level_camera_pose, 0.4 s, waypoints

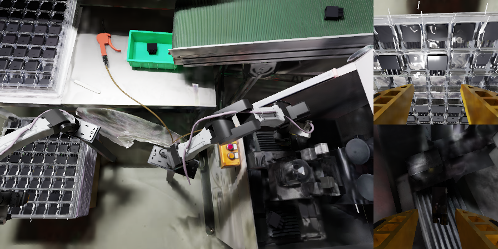R 521 887 270, 56 82 -15, -27 0 -96, 48. L -692 1175 11, 2 100 3, -100 2 3, 62. Camera 956, 9 94 33, 100 -10 0
R630722317556582485473500404048 L327794253502600503400502503062

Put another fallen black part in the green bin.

R632728316552584485474500404047 L327794253502600503400501503063
